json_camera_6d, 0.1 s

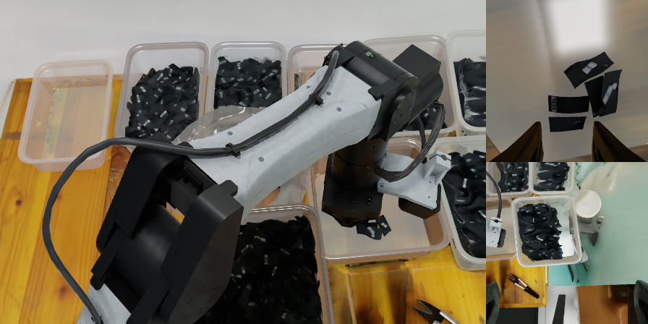R 349 -25 459, 7 8 99, 100 -2 -7, 98. L 137 57 758, 8 53 84, -20 84 -51, 38. Camera 703, -8 -52 -85
{"right": {"position": [0.349, -0.025, 0.459], "rotation": [-0.011, -0.997, 0.079, 0.998, -0.016, -0.068], "gripper": 0.098}, "left": {"position": [0.137, 0.057, 0.758], "rotation": [0.977, 0.129, -0.169, -0.199, 0.836, -0.512], "gripper": 0.038}}

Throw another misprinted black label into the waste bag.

{"right": {"position": [0.349, -0.025, 0.459], "rotation": [-0.011, -0.997, 0.079, 0.998, -0.016, -0.068], "gripper": 0.098}, "left": {"position": [0.138, 0.059, 0.761], "rotation": [0.976, 0.139, -0.170, -0.207, 0.834, -0.511], "gripper": 0.038}}
